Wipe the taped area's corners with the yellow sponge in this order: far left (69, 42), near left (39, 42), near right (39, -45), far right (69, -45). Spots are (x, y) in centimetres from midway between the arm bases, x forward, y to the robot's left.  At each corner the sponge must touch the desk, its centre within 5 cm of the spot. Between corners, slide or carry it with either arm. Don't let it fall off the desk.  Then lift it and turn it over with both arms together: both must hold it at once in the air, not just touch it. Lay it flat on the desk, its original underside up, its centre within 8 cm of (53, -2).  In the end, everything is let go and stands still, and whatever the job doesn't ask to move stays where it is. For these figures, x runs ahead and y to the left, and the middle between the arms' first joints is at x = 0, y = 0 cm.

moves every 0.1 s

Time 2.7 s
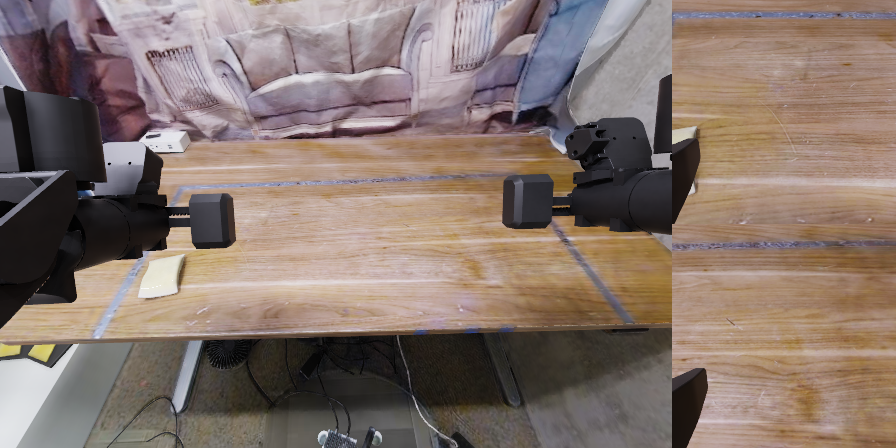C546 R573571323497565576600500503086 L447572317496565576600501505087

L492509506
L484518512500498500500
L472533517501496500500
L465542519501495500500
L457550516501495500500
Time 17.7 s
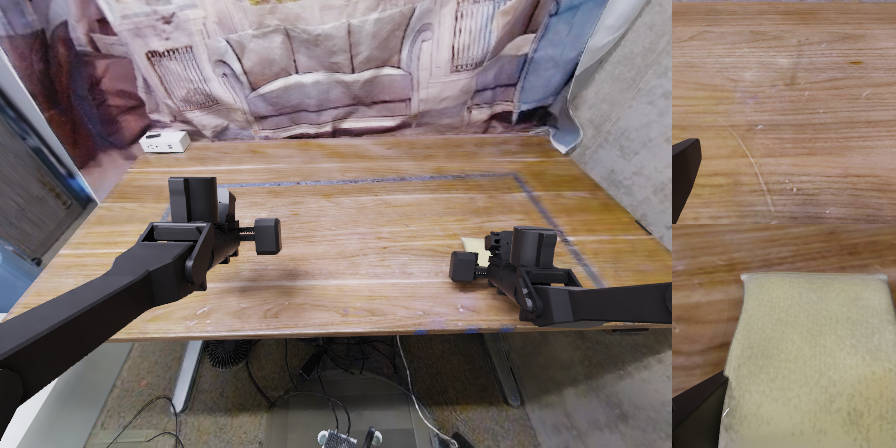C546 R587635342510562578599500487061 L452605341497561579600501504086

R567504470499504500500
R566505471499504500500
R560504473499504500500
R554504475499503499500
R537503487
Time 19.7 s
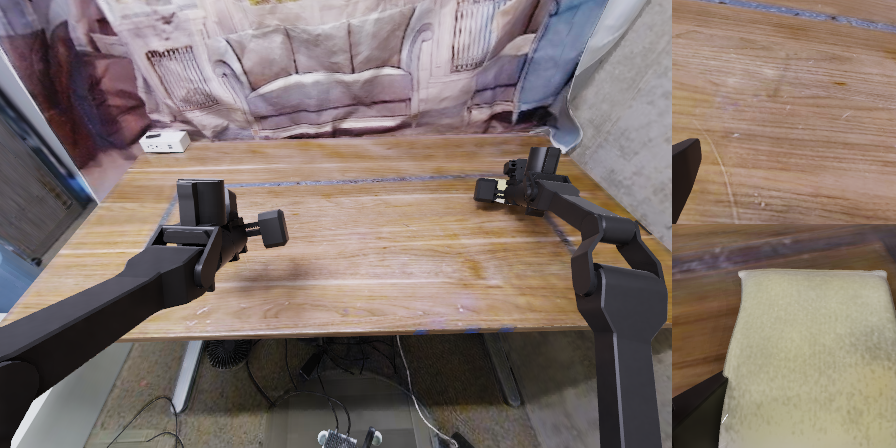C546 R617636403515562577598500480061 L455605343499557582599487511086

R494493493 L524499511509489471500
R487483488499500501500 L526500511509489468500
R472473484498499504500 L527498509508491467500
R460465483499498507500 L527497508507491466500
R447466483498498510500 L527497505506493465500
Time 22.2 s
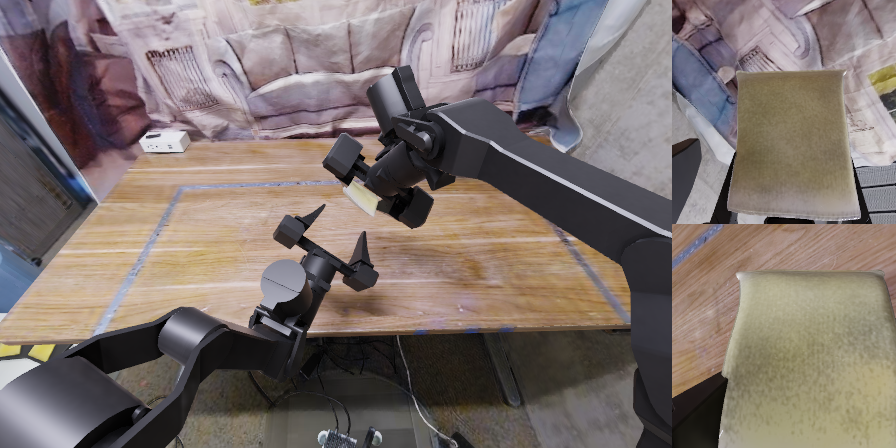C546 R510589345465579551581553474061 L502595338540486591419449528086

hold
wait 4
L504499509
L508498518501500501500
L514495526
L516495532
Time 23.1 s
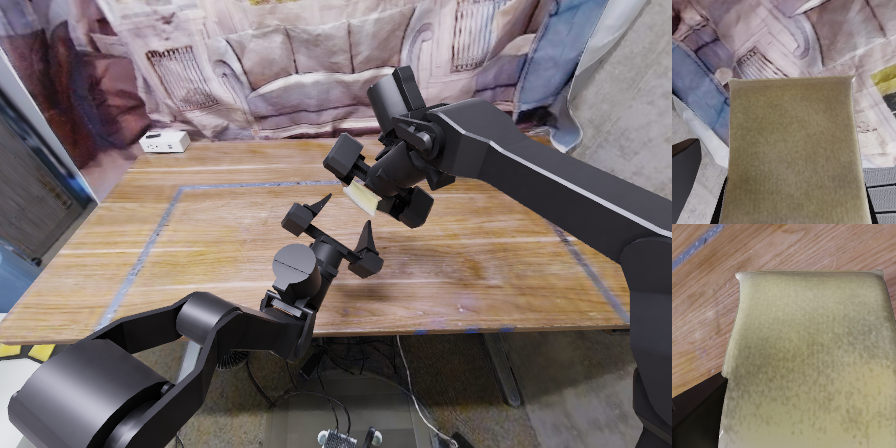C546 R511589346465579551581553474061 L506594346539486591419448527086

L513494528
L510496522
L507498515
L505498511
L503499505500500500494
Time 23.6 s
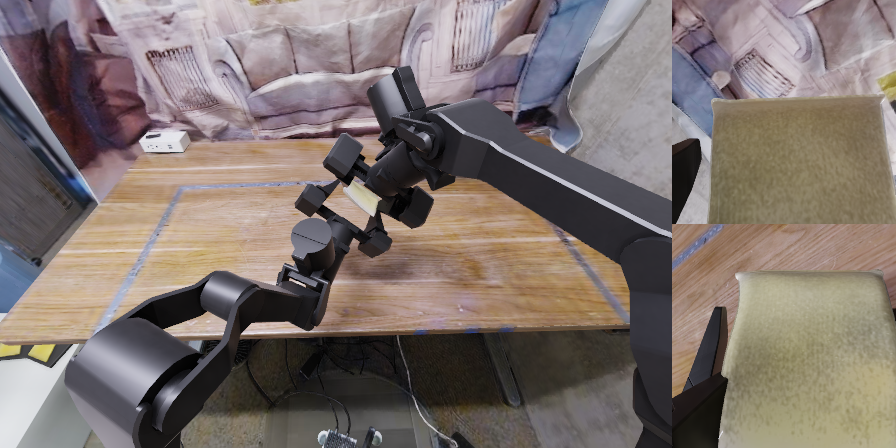C546 R511589346465579551581553474061 L510592355539486591419448527086

L502499503500499500494
L501500501500500500488
L500500501500500500488
R500499500501501505500 L500500500501502505488
R501500499500503509500 L500500500501503510488
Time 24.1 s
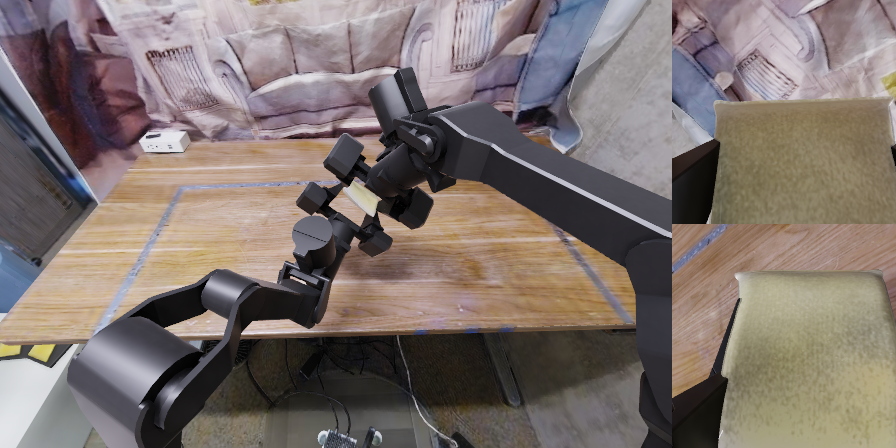C546 R510589346463577552579556474061 L510592356541487590422444528064

R501501500500506517500 L499501500500506517488
R500500500500507522500 L499500500500507522488
R501501500500509527500 L498500501500508528488
R501502500500510531500 L498499500501510531494
R500502499499512535500 L498498500501512535494
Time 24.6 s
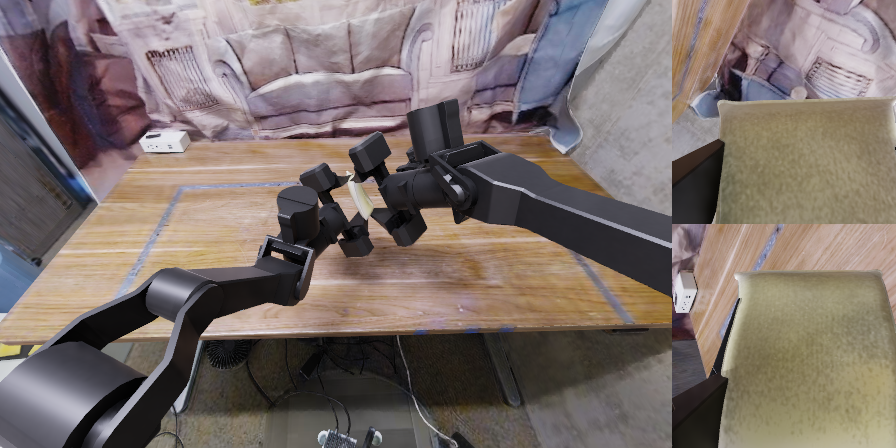C546 R510589346445559559548580464061 L510593356555506583453420537061

R500502499499512537500 L497499501500512537494
R501501499499512538500 L499498500499513538504
R500501498498512539500 L498498500499513538500
R501502499497513538500 L498497500499513538500
R501502499497513538500 L498497500499512537500
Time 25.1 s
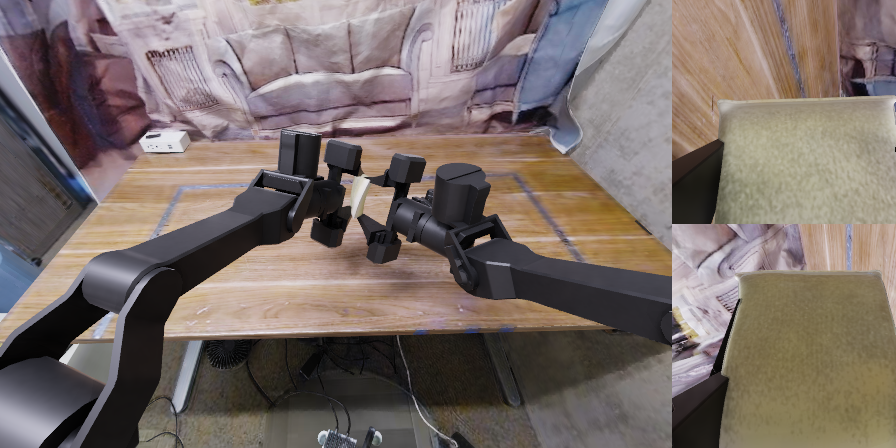C546 R510588346435519574480589459061 L510592356557546568521412542062

R500503499497512536500 L499497501499511535500
R500503499497511534500 L500497500498511533500
R500503499497509529500 L499497501498509528500
R499503499497508525500 L499498500498508525500
R499502499498506519500 L499498500499506519500
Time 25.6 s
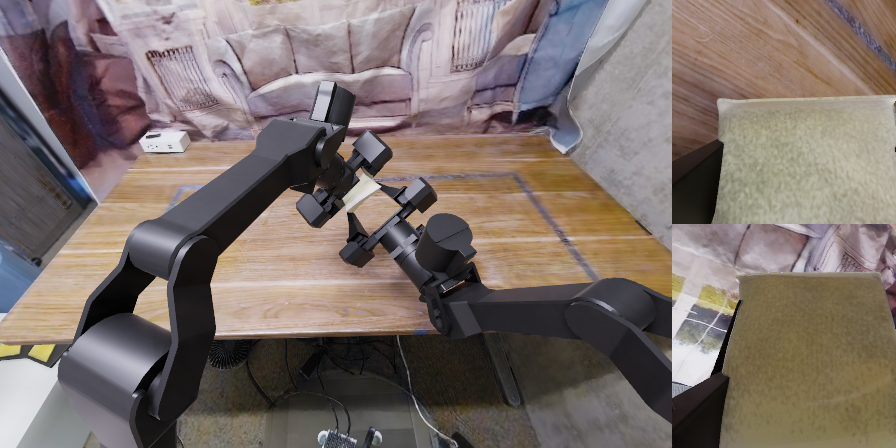C546 R511588346451489587427559466061 L510592356533576556573442535062

R499504499498505514500 L499497500500505514500
R499503500499502507500 L500498500500502507500
R499503499 L500498501
R500502499 L501498500
R499503500
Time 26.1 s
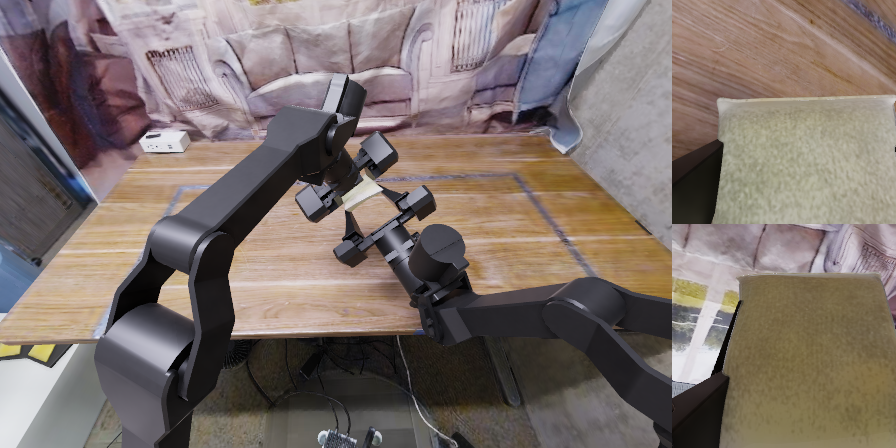C546 R511588346456485588420551469061 L510592356528579554580449533062

R499502500
R498502499 L501498500
R499502500
R499502500
hold
L501498500
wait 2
R499501499500500500526
R499501499500500500526
R500501500500500500516
R502498501 L499502500
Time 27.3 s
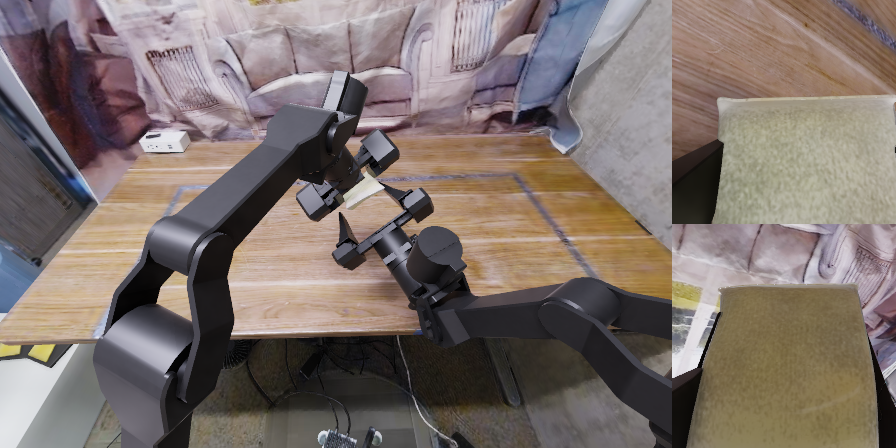C546 R510590346455486588421552468086 L510591356528578555579448533062

R501498501 L499502500
L499502500
L499502500
hold
R506502490500500499500
R512503481
R521505477500503493500
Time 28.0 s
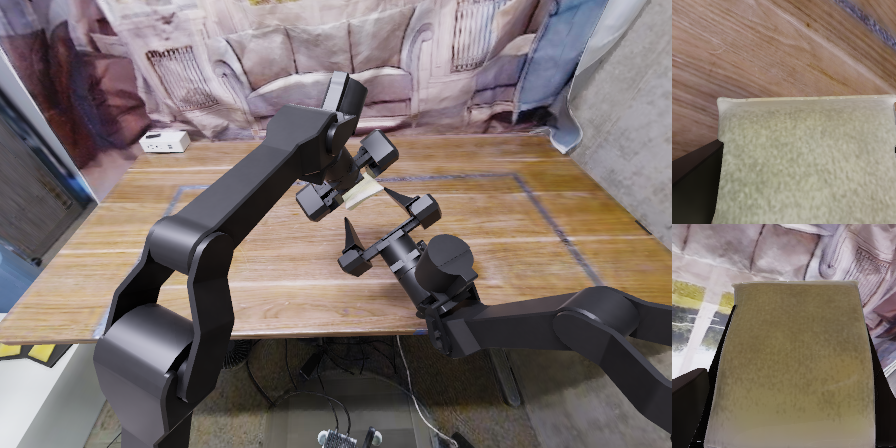C546 R513590341455486588421553468085 L510591356528579555579449533062

R528505477501504489500
R536503488501507480500 L502508506503503504500
R540502499501509474500 L505516512507507509500
R544497504501510469500 L505527518513512515500
R545499504500509468500 L506531521517515519500
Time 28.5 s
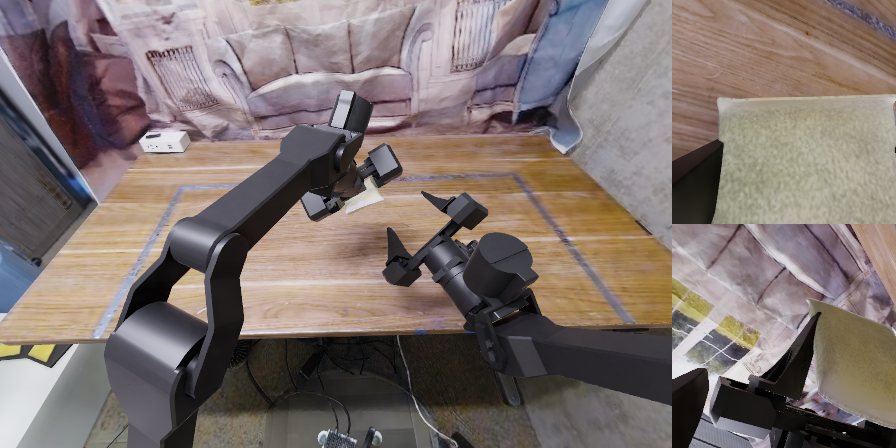C546 R530590338462499593441577477085 L511597360525577559587455521062

R547500500499508467500 L506537521518516522500
R548501497498507466500 L505536520519516524500
R546502492496506468500 L504538516517515523500
R544502489496505470500 L503541512516513522500
R534501488496503476500 L501542507511509515500
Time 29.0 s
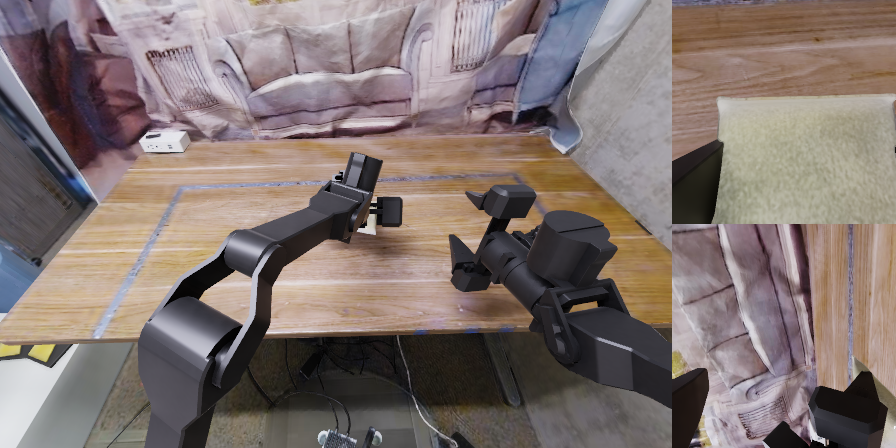C546 R554591336477520595488597477085 L514617368517565574599491486062

R526502490496502481500 L500543505507505510500
R513501494498501490500 L500534502503502505500
R505500498500500497500 L500525501
L500515501
L500510501
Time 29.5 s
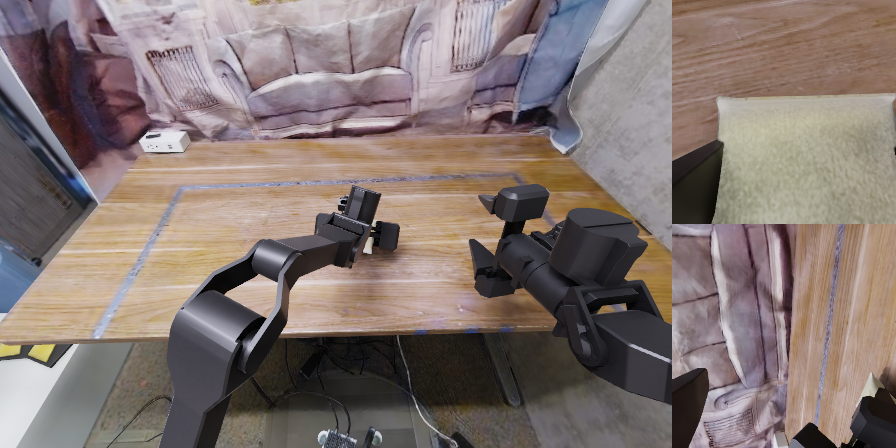C546 R560591333482526595504597474085 L514633369515562577598501480062

L500504500500500499525
L499501501500500500525
L500499501501500500516
L500498501
hold
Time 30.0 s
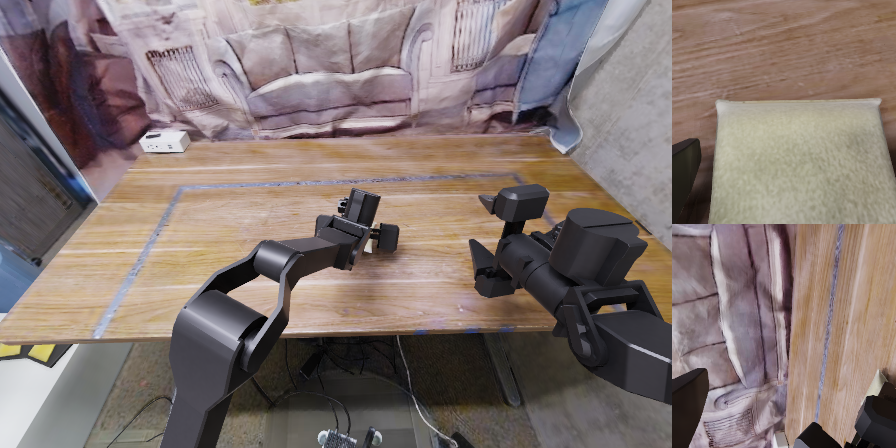C546 R560591333482526595504597474085 L514634369515561578598501480086

hold
hold
L499491495
L498486490
L496476482
L495469476
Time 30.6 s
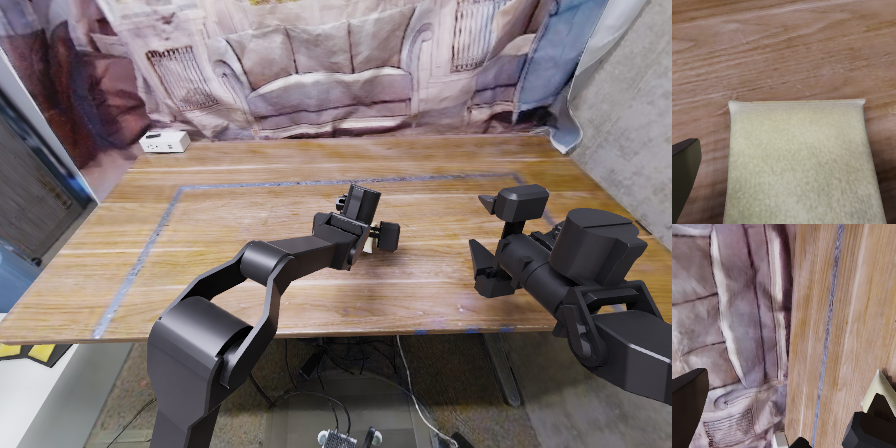C546 R560591333482526595504597474085 L513627364515561578598501480086

L493463468
L492459464
L492467468
L495475474
L497487486
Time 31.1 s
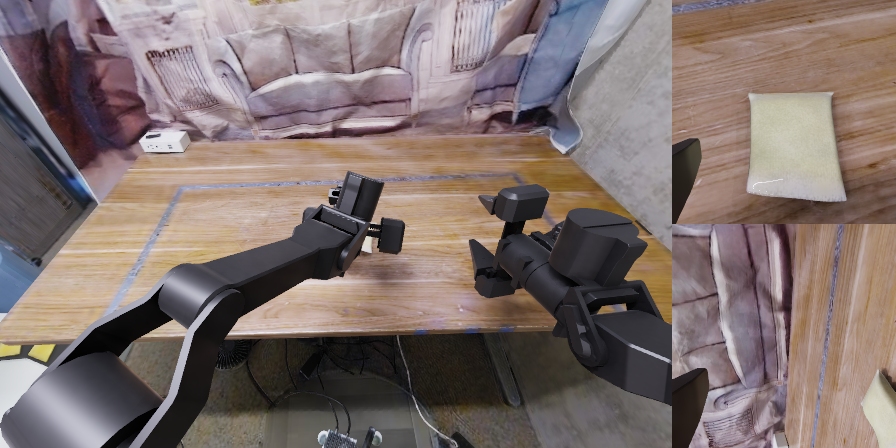C546 R561591333482526595504597474085 L511610350515561578598501480086

L499497495
hold
hold
hold
hold
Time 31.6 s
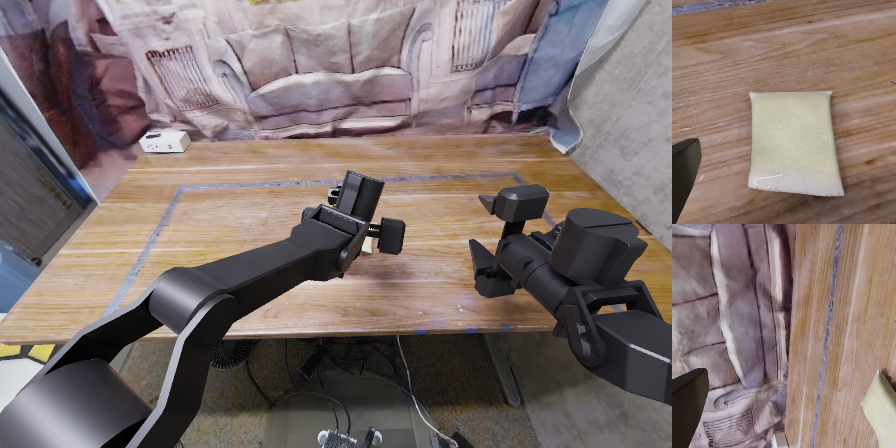C546 R561591333482526595504597474085 L511610349515561578598501480086

hold
hold
hold
hold
hold
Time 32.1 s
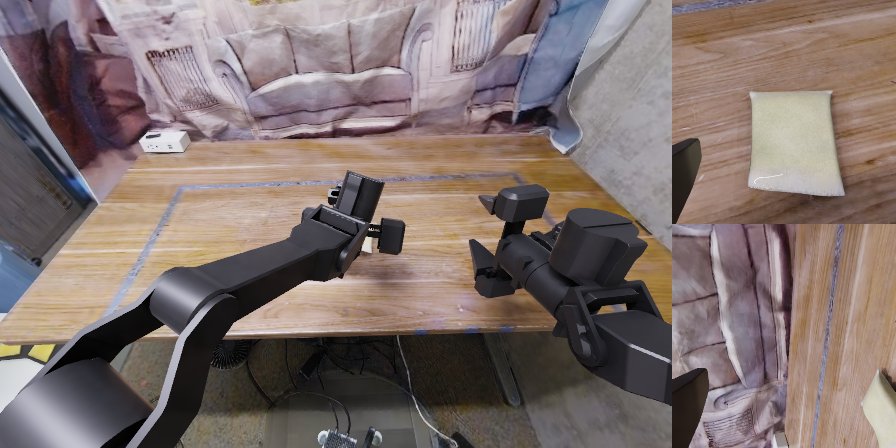C546 R561591333482526595504597474085 L510610349515561578598501480086

hold
hold
hold
hold
hold
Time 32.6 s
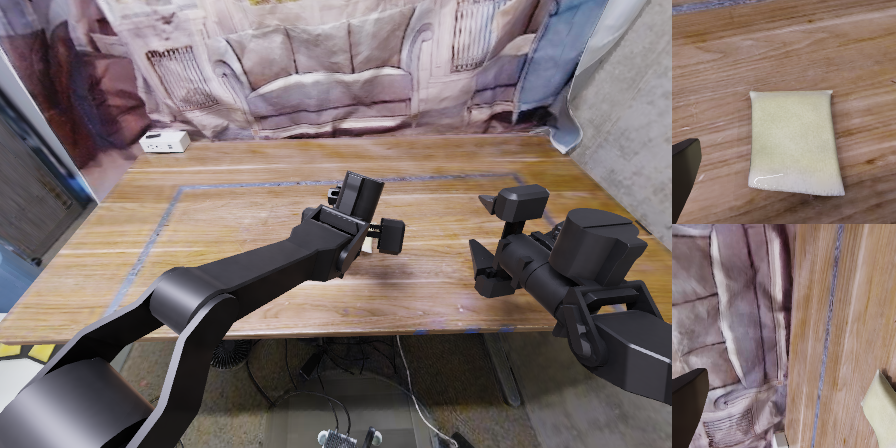C546 R561591333482526595504597474085 L510610349515561578598501480086

done
